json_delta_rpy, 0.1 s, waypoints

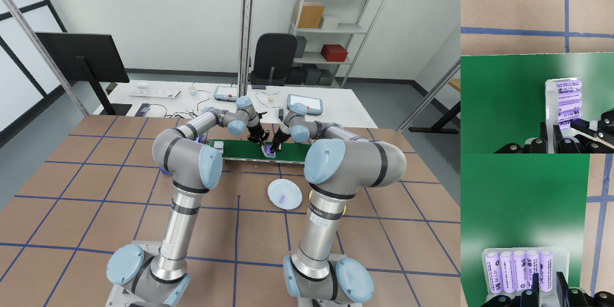R 645 -190 110, 1 24 -97, -100 2 0, 21. L 671 -128 134, -1 -43 -90, -2 -90 43, 9. Camera -115 29 936, 66 3 -75, 6 -100 2

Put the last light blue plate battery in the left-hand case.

{"right": {"position": {"x": 0.9, "y": -1.0, "z": 13.5}, "rotation": {"roll": -0.1, "pitch": 0.0, "yaw": -0.1}}, "left": {"position": {"x": 0.1, "y": 0.0, "z": 0.1}, "rotation": {"roll": 0.2, "pitch": 0.2, "yaw": 0.4}, "grip": 0.00}}
